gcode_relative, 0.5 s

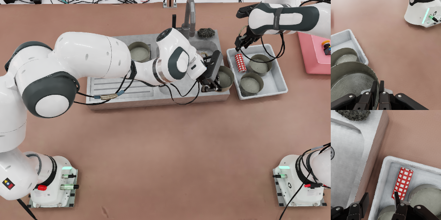R 559 -324 158, 1 16 -99, 42 -90 -14, 47. L 336 -191 175, -23 -67 -71, -92 38 -5, 9. Camera -99 33 1037, 36 1 -93, 0 -100 -1

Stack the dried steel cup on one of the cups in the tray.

T1 G91 G1 X-46.8 Y28.5 Z34.5 A5.5 B-12.1 C15.3 S47.0
T2 G91 G1 X0.0 Y0.0 Z0.0 A0.0 B0.0 C0.0 S0.0
